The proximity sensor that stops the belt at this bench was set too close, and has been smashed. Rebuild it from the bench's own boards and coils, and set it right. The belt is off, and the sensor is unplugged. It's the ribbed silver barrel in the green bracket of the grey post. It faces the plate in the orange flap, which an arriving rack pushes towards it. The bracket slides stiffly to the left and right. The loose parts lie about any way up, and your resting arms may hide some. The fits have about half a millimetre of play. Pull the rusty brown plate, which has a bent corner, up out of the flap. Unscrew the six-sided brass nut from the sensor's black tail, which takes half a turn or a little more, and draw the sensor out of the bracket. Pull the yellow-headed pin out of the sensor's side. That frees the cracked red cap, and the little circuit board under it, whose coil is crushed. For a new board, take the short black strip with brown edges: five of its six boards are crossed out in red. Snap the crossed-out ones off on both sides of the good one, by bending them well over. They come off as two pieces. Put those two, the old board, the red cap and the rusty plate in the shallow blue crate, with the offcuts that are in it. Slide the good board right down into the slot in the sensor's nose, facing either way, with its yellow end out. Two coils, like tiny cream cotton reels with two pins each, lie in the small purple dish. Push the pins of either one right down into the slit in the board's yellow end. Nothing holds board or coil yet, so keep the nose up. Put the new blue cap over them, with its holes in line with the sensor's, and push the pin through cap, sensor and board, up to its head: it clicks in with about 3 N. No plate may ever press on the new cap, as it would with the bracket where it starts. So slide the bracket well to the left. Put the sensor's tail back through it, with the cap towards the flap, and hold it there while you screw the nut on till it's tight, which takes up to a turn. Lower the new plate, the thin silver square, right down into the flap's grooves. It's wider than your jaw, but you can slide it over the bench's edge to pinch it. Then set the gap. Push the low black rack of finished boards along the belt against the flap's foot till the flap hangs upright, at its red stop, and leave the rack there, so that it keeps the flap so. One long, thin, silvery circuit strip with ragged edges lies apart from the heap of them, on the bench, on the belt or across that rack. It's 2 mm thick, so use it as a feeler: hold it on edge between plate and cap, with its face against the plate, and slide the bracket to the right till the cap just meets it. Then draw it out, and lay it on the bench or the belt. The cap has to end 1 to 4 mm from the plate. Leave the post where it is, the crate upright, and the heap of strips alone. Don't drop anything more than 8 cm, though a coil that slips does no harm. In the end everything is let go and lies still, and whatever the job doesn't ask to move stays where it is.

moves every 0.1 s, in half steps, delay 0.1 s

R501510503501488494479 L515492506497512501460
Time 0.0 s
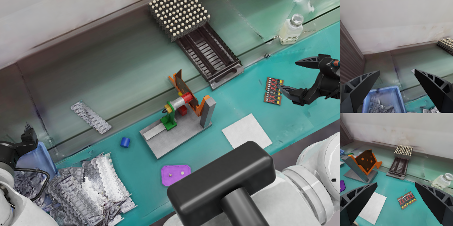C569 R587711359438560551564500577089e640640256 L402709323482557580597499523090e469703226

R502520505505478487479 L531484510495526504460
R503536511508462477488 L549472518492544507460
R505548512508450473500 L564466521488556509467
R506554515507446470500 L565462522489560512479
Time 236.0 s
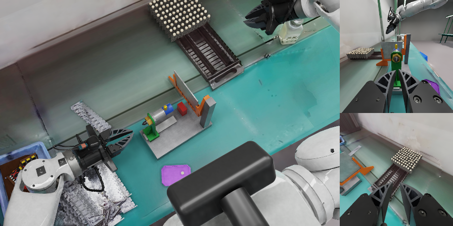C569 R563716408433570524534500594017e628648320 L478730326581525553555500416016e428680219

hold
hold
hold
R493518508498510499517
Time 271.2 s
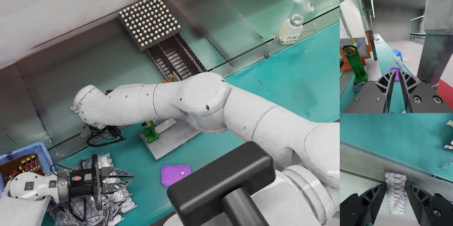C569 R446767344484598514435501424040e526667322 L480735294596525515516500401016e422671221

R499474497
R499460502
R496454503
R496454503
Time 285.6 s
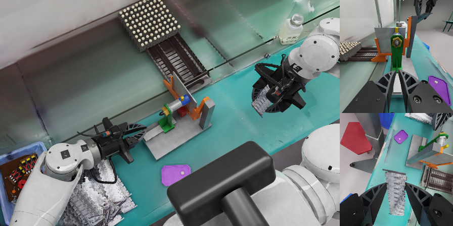C569 R567722341477597492425487565040e638625304 L487739332576542549554501416016e425677229

R503632486523488467490
R502632485523488467490
R501632482523488467490
R503634486523488467490
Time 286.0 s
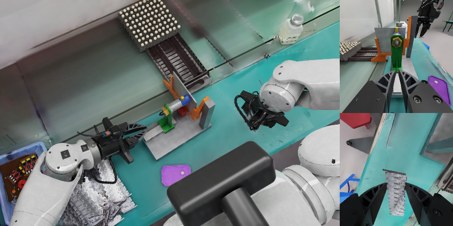C569 R569745341499600509419494558040e633637315 L487739332576542549554501416016e425677229

R500608484512492479490
R499582486503496490490
R504550497
R505530498
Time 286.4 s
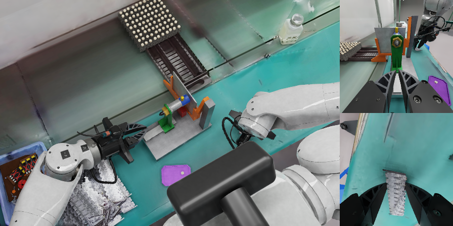C569 R569765339511598518416500554040e625655322 L487739332576542549554501416016e425677229

R504512500500500500519
R504504500500500500519
R504502500501500498514
R504502500
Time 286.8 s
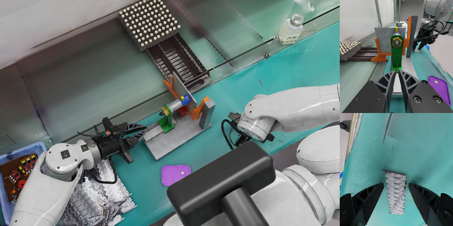C569 R569767339511598518415500553057e624656322 L487739332576542549554501416016e425677229

hold
R504500500
R504500500
R504488500
R504476500
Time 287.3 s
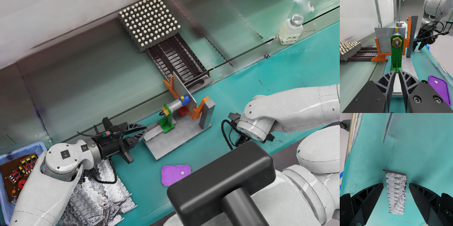C569 R569766338512598518415501553057e624655322 L487739332576542549554501416015e425677229

R501454503
R500440504
R499444506
R500454504
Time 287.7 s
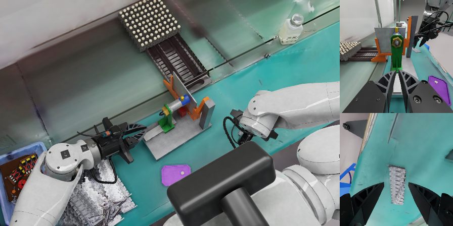C569 R570757339512598518416501554057e626651321 L487739332576542549554501416015e425677229

R499468502
R499478502
R501488503
R501494503
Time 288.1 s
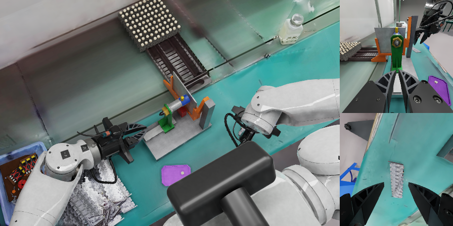C569 R569752339512598518416500554057e628648321 L487739332576542549554501416015e425677229

hold
hold
hold
hold
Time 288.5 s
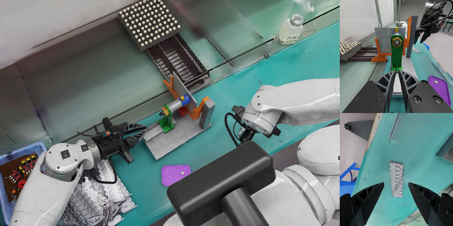C569 R569752339512598518416500554057e628648320 L487739332576542549554501416015e425677229

hold
hold
hold
hold
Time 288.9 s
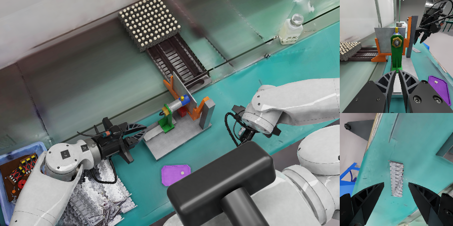C569 R569752339512598518416500554057e628648320 L487739332576542549554501416015e425677229

hold
hold
hold
hold
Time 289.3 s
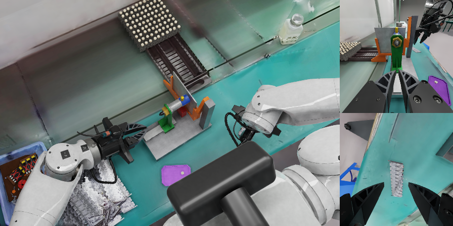C569 R569752339512598518416500554057e628648320 L487739332576542549554501416015e425677229

done
